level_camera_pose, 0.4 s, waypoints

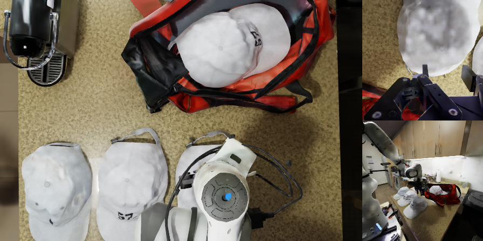R 67 996 -88, 1 100 2, -99 1 -17, 53. Camera 1155, 0 100 3, 100 0 0
R517749228501600502401501483053

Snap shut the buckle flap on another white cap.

R506747245500600500411500454052
